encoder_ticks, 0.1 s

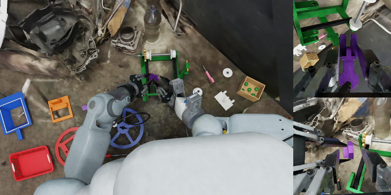R joints -35 38 -60 124 60 9 48, 369 -19 308, 76 43 -48, 37 -90 -22, 35. L joints 76 -71 -12 -117 -137 -17 -51, 391 9 269, 51 -55 -66, 85 21 48, 26. Camera 104 48 1194, 22 -2 -98, -9 -100 0
1646,2478,1368,3462,2726,2155,2597,35,2917,1235,1911,711,493,1854,1467,26

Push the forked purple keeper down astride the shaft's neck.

1651,2488,1371,3447,2734,2153,2592,36,2917,1235,1911,711,494,1854,1467,0
